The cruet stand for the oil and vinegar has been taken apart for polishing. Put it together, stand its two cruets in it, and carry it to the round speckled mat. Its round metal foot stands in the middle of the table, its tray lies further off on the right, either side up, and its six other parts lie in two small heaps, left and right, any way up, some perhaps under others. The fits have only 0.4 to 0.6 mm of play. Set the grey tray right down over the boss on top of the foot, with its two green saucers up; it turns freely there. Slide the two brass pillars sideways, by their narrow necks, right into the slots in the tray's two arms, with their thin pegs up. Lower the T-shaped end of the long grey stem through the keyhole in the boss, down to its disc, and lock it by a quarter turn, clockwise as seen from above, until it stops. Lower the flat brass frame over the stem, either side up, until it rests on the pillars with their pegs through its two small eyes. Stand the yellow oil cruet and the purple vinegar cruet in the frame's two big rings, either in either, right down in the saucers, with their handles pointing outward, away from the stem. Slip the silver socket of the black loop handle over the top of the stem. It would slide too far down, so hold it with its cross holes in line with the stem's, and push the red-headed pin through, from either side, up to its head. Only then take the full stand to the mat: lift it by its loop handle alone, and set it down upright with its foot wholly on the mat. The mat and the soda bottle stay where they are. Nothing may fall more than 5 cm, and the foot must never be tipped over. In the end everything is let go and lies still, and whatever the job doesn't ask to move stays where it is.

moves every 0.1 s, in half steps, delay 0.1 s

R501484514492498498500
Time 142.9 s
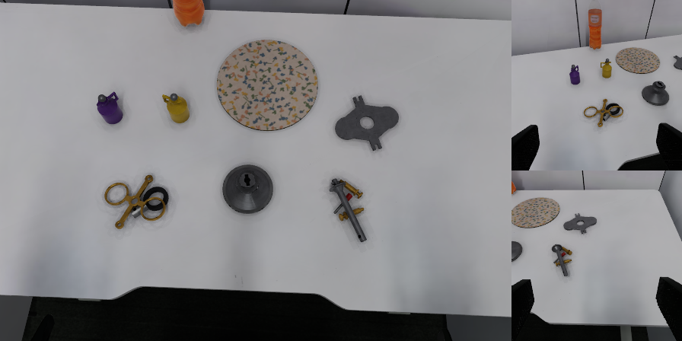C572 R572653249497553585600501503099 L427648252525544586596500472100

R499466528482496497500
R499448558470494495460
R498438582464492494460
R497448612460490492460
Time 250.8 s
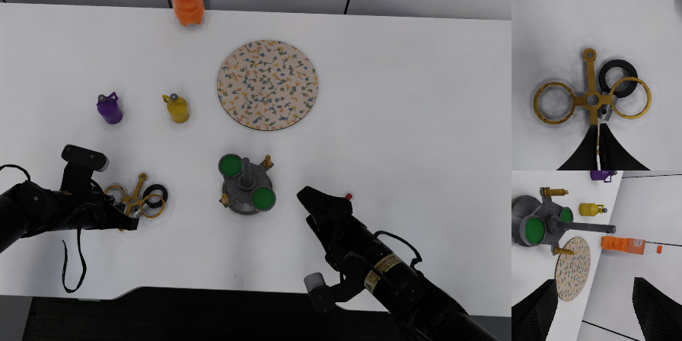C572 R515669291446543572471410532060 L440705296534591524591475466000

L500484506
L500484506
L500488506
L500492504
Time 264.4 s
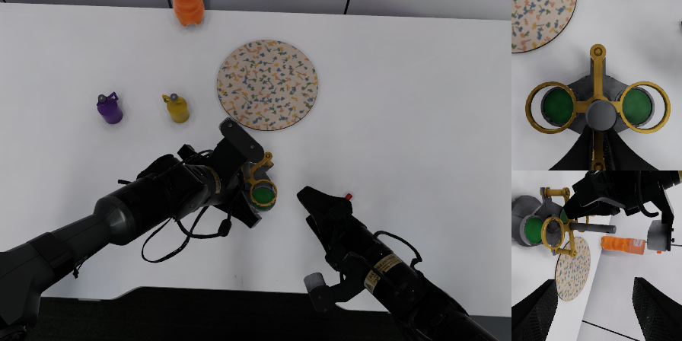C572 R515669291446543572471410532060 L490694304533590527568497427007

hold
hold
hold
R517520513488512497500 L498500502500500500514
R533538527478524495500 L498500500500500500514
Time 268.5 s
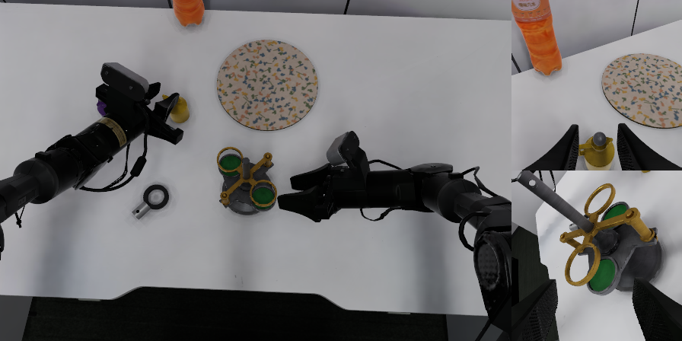C572 R512697306410543505534564569060 L460695346549548572583499445031

L513532511
L512522509
L508510506
L506504502
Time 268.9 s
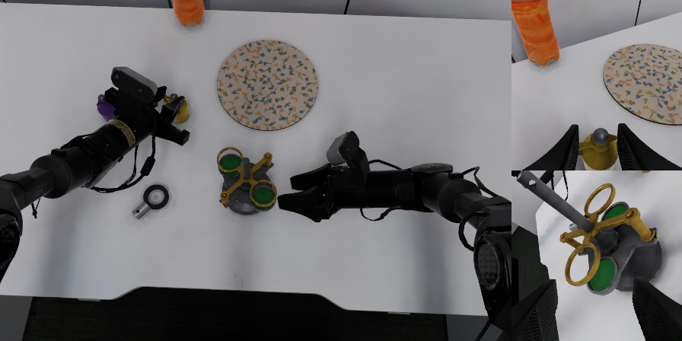C572 R512697306410543505534564569060 L461701347548550572584499445031

L504498500
L504498500
L504498500502500500469
L504498500502500500469
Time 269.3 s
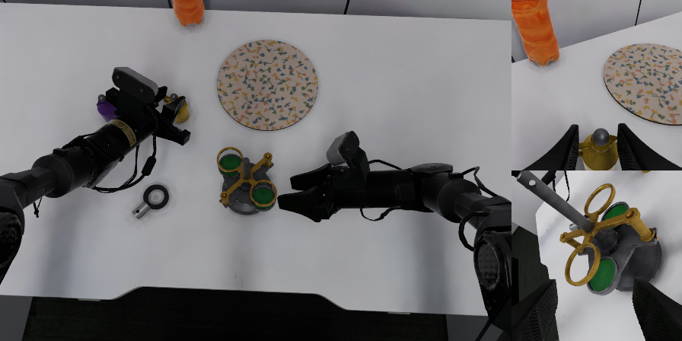C572 R512697306410543505534564569060 L461701348548549572584499445023

L504500498502500500484
L502500498500500500488
L502500498500500500488
L502500498500500498488
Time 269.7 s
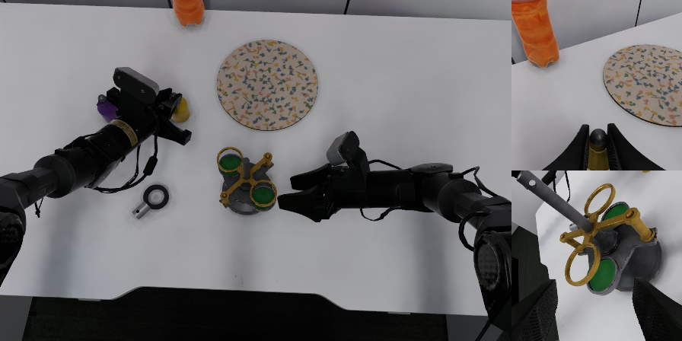C572 R512697306410543505534564569060 L461701348548549573584499445013

L500482498
L500464498
L500444498
L500430498
L500446498
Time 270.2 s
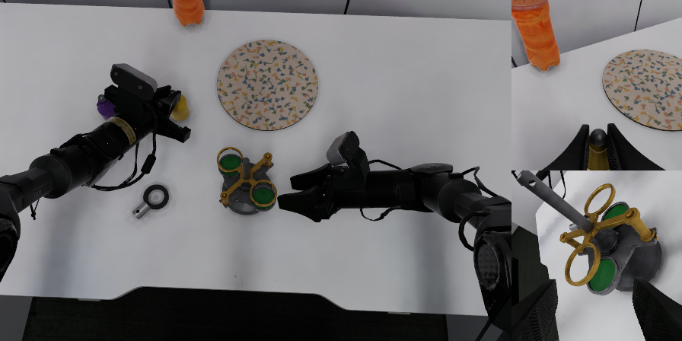C572 R512697306410543505534564569060 L461697347548549573584498446013

L500466500
L498482502
L498486504
L498486504
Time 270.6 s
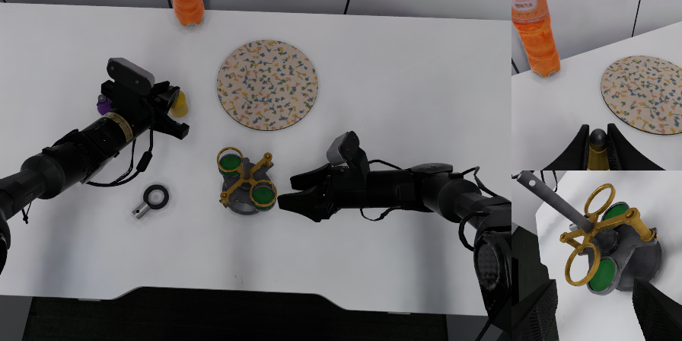C572 R512697306410543505534564569060 L462693347548549572584498445013

L498486504
L500490504
L500494502
hold
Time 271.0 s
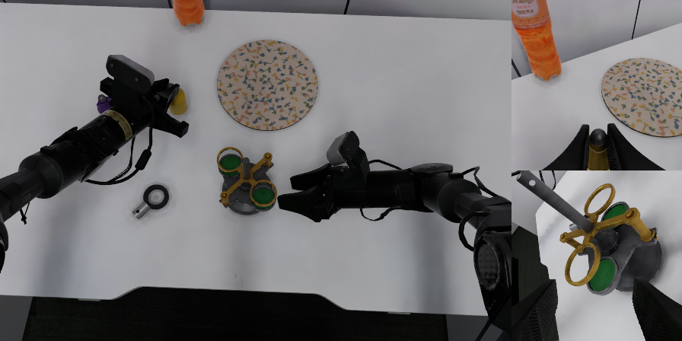C572 R512697306410543505534564569060 L462692347548549573584499445013

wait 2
L521480487500510494490
L545460472501518488490
L574438443499532482490
L597424420497542478490
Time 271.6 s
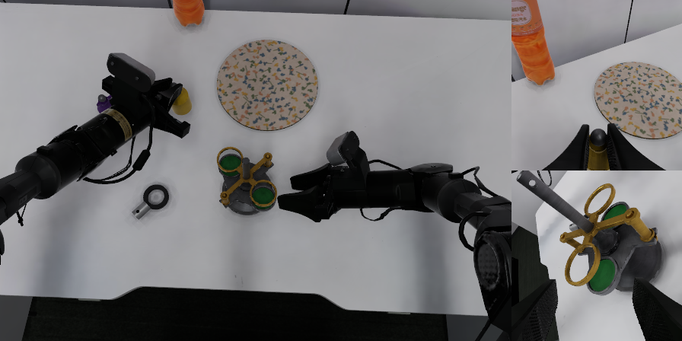C572 R512697306410543505534564569060 L465688345553547570581496441013

L599430394489548478490
L595442378481550483490
L571464381477544489490
L551480390476538495490
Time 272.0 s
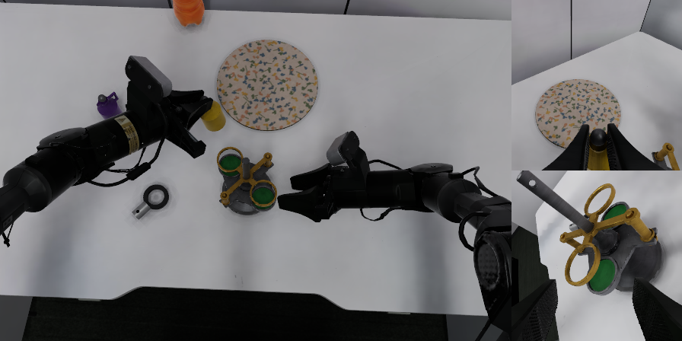C572 R512697306410543505534564569060 L480674331574542553563485424013

L529510427482524499490
L514534457488514501490
L505534480494506500490
L504526490
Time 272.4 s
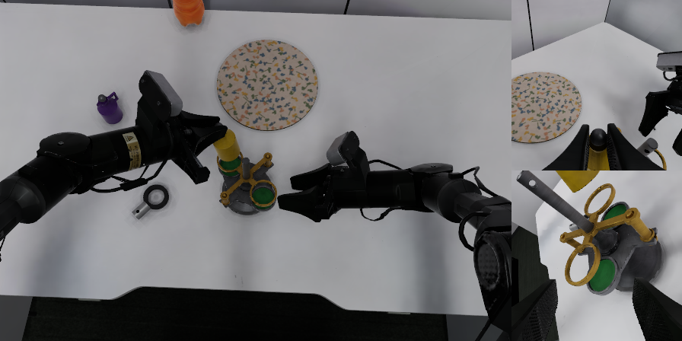C572 R512697306410543505534564569060 L484673320581544539552479417013

L504520494
L504516494
L504518494
L504518494494500500490
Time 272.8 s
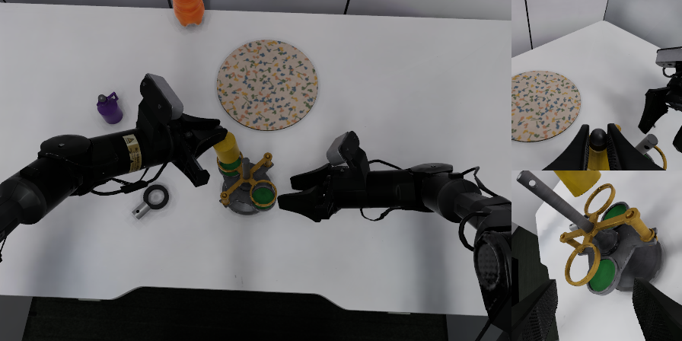C572 R512697306410543505534564569060 L484674320581545539552479417013

L502514496
L502508498
L500504498
hold
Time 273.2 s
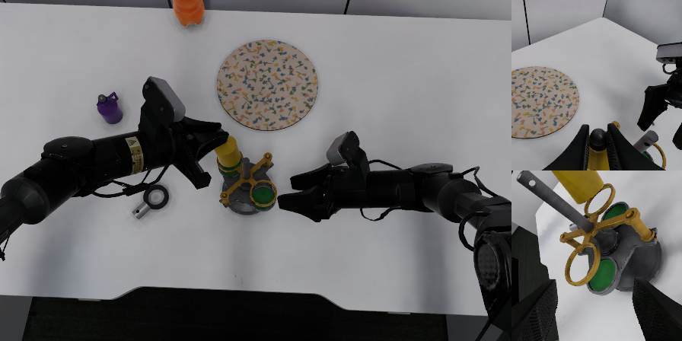C572 R512697306410543505534564569060 L485676319581545538551478417013

hold
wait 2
L502504500502500498490
L502510498
L502512498504500498490
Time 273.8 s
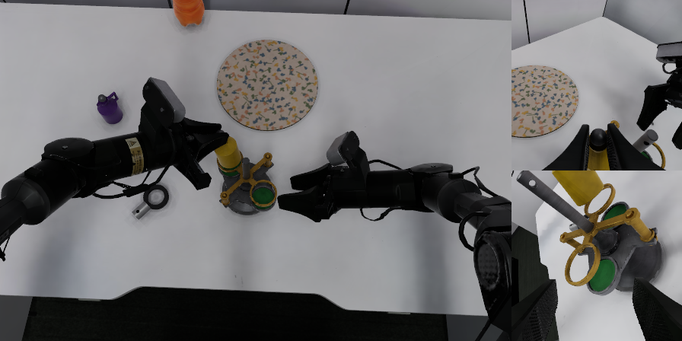C572 R512697306410543505534564569060 L485676319581545538552477418013

L502510498506500500490
L502506500506500502490
L500504502506500502490
L500504502506500504490
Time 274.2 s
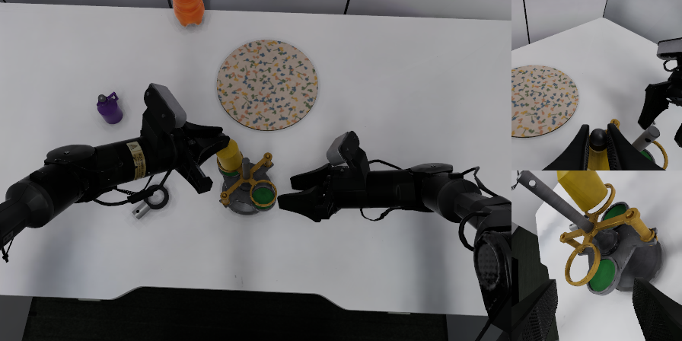C572 R512697306410543505534564569060 L485678318581544539552478417013

L498504502506500506490
L498504500506500506490
L498504500506498506490
L498502500506498506490
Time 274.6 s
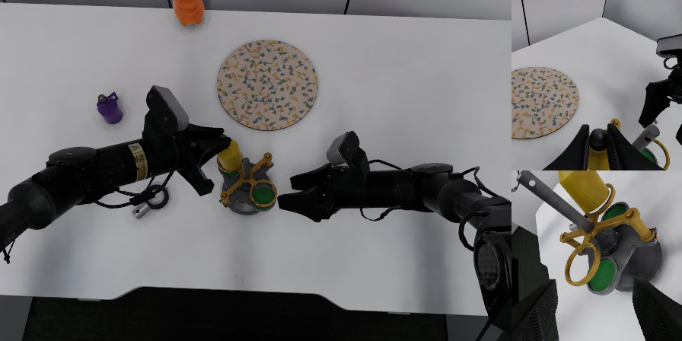C572 R512697306410543505534564569060 L486678318581544539551481416013

L498500502506498506490
L498498502506498506490
L498496500506498506490
L498496500508498508490
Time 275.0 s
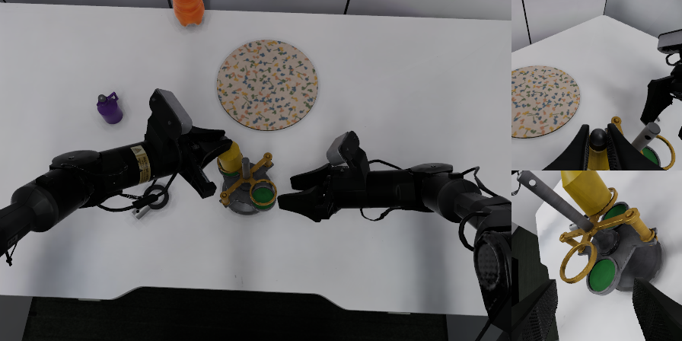C572 R512697306410543505534564569060 L486679318580545540552483416013

L498498500508500508490
L500500500508500508490
L500502498508500508490
L500504498508498508490
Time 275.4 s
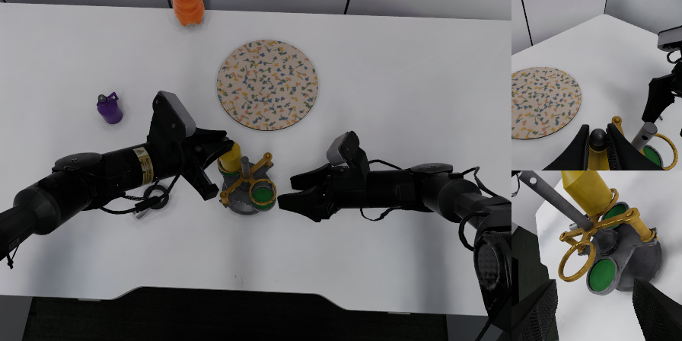C572 R512697306410543505534564569060 L487679318579546541552487416013

L498506496508498510490
L496506498506498508490
L494506498504500506490
L494508498502500506490
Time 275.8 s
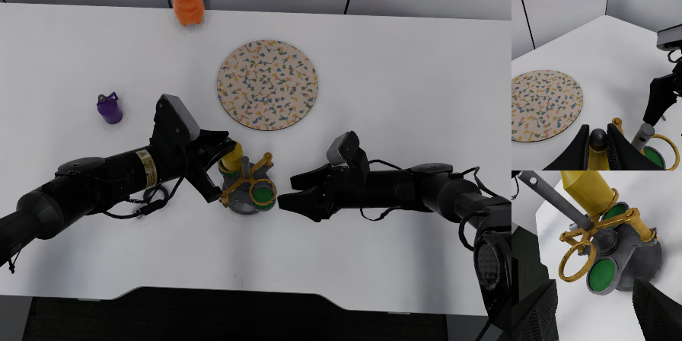C572 R512697306410543505534564569060 L487679317578546543553491415013

L494508498
L494506498
L494506500
L494508500
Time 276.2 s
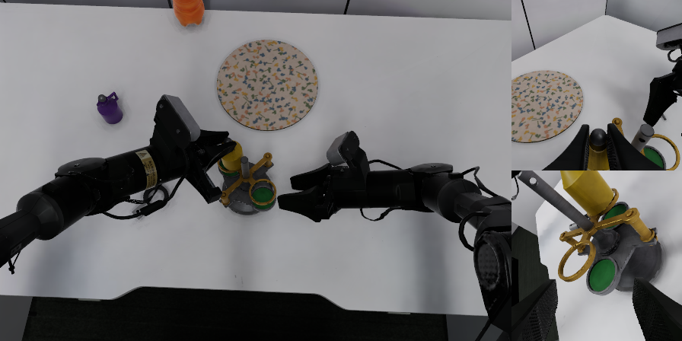C572 R512697306410543505534564569060 L487679317578546543552491415013

L494506500
L496506500
L496506500
L496506500
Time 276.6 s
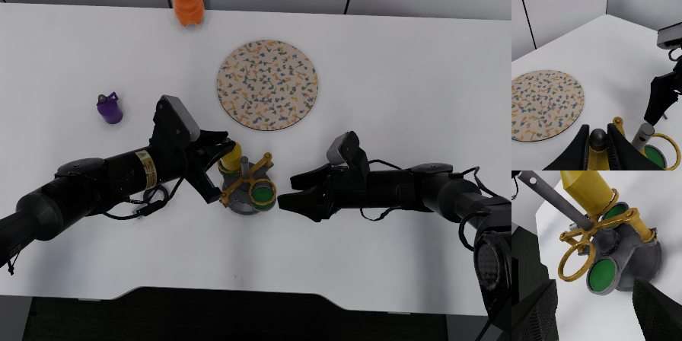C572 R512697306410543505534564569060 L487679317577546544553492415013

L498506500
L498506500
L498504500
L498504500
L498504500
L496504502498500500490
L492504504496498500490
L490504506494500498490
L488506509492500498490
L494506504496500500490
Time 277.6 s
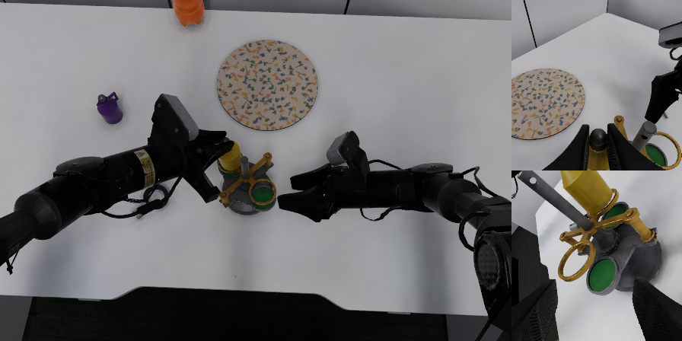C572 R512697306410543505534564569060 L486680317577547543553492415013

L502502502
L504504502500498500490
L506504500502498502490
L504504502
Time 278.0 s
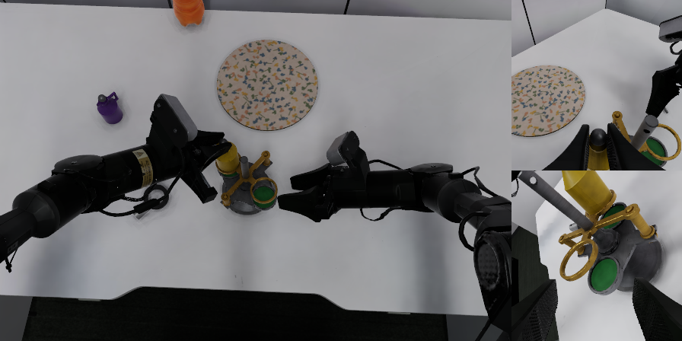C572 R512697306410543505534564569060 L486680317577548542551493415013

L502502502
L502494506
L504486510500496492490
L504484510502496492490
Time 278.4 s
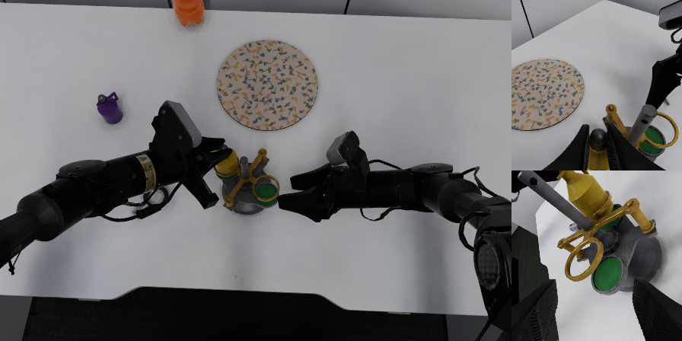C572 R512697306410543505534564569060 L485683316575551542552494415013

L504486510502498494490
L504486508
L504488506
L504490504
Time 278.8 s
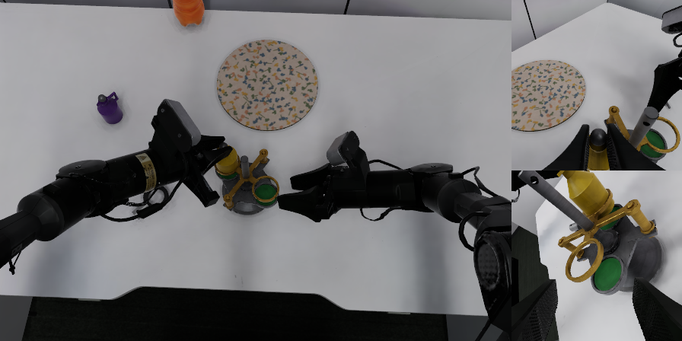C572 R512697306410543505534564569060 L486682317575550543553493415013

L504490504
L502494502
L502494502
hold
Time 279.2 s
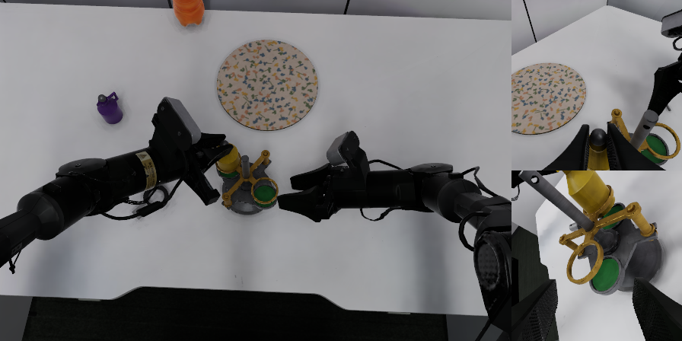C572 R512697306410543505534564569060 L486682317576549543552494415013

hold
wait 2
L500510496502500500490
L502518494506500502490
L502524492508500504490
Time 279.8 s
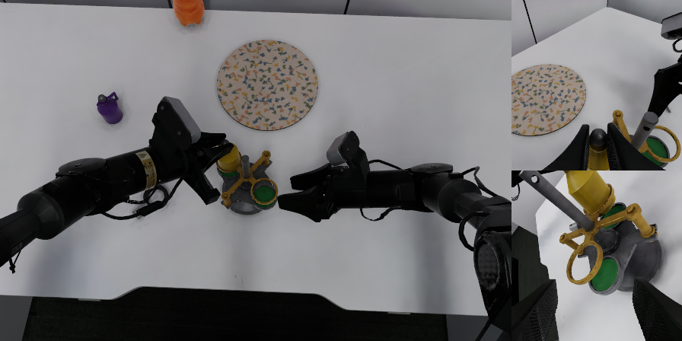C572 R512697306410543505534564569060 L486681317576548543553494415013

L502526492508500508490
L502524492506500510490
L504524492507500512490
L500524492505498514490
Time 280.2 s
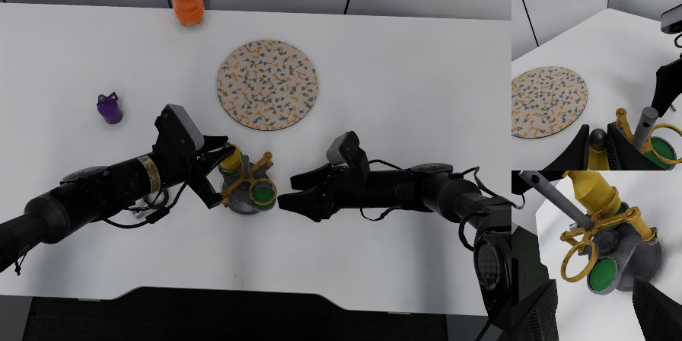C572 R512697306410543505534564569060 L487683317575547546552499415013

L500524492503498514490
L496520494496498510490
L494520496490500510490
L492522496488500507490
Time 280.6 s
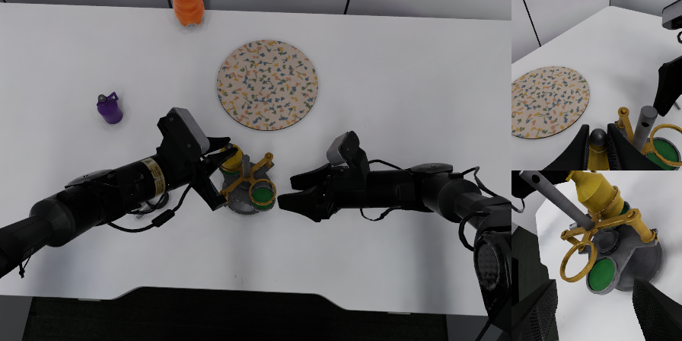C572 R512697306410543505534564569060 L488684317574548547553501415013

L492520496488500503490
L492520494492500496490
L492520492498500494490
L494518490504502496490
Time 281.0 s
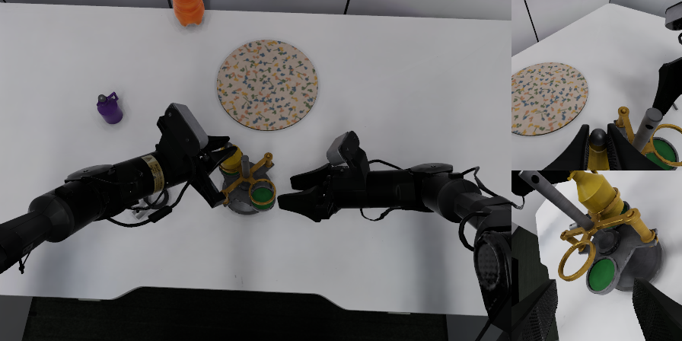C572 R512697306410543505534564569060 L487684317575549545553497415013

L495518488506502498490
L495518488508500504490
L497518488508500508490
L497520488505500512490
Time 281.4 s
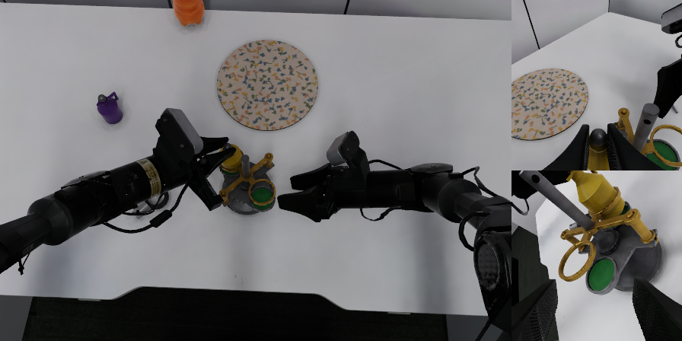C572 R512697306410543505534564569060 L487684317576544547553499415013

L498522490501500516490
L498522492497500516490
L496524492495500514490
L494524494492500510490
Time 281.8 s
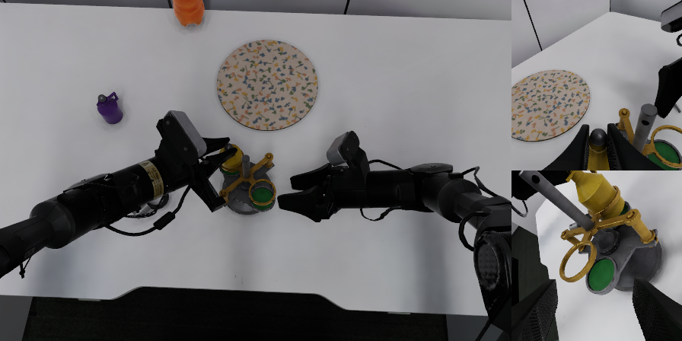C572 R512697306410543505534564569060 L487684317575545548553502415013

L492524494490500506490
L492524494492500506490
L494524492494502506490
L494522492496502506490
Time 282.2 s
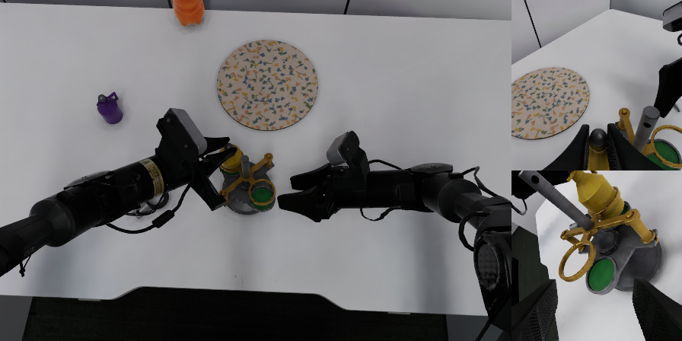C572 R512697306410543505534564569060 L487684317575546548554500416013

L494522492496502506490
L496522492496502506490
L496522492496502506490
L496520492496500506490
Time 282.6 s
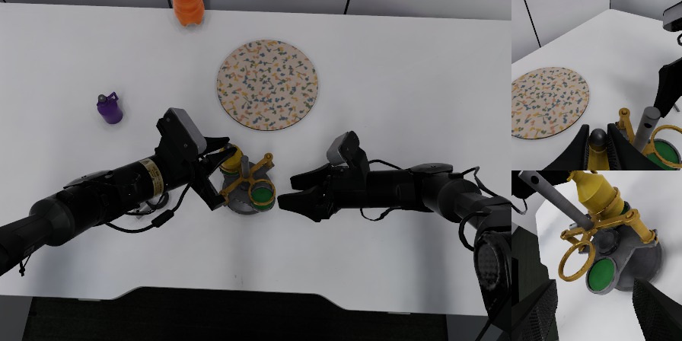C572 R512697306410543505534564569060 L487684317575546547553500415013

L496518494496500506490
L496518494496500506490
L494518494496500506490
L496514496
L496514496
L496514496
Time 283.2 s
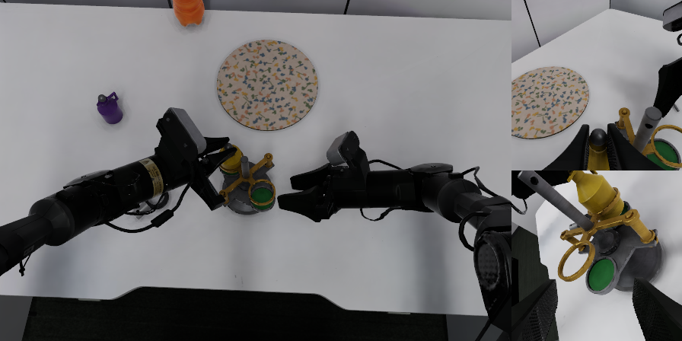C572 R512697306410543505534564569060 L487684317575546547553500415013

L496512496
L496512496
L496512496
L496510496
L496510496
L496510496
L496510496
L496512496
L496510496
L496510496
L496510496
L498510496498500506490
L500510496496500508490
L502510496496500510490
L502510496497500512490
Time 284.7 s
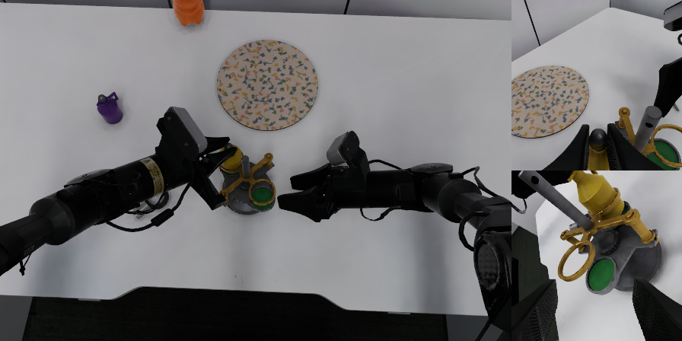C572 R512697306410543505534564569060 L487685317575547547553499415013

L502510496497500512490
L502510496497500512490
L498512496496500510490
L496512496496500506490
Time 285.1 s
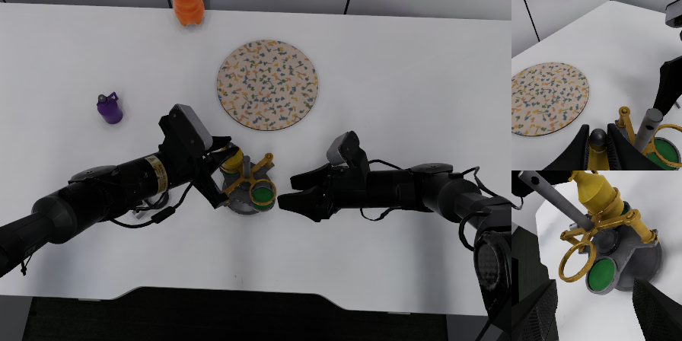C572 R512697306410543505534564569060 L488684317573551546553500415013

L496512496496500502490
L494512496496500500490
L494510496498502498490
L496510494500502496490
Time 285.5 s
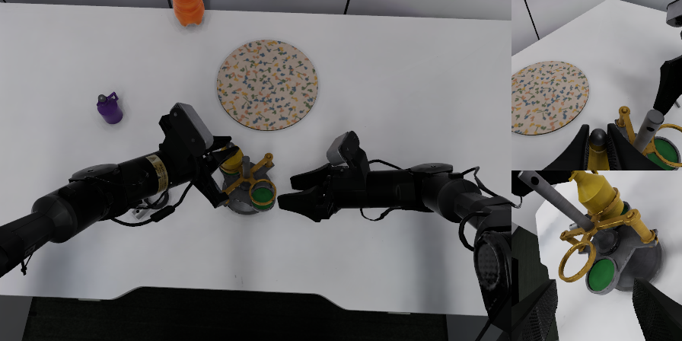C572 R512697306410543505534564569060 L488684317572552546553500415013

L496510492500502494490
L496510492502500494490
L498510492504500496490
L500508492506500498490
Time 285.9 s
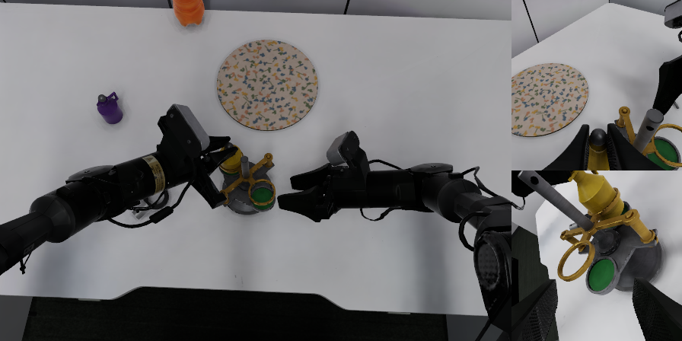C572 R512697306410543505534564569060 L487685317574549546553499415013

L498508492508500500490
L500510492508500502490
L500510492506502506490
L500510492504502508490
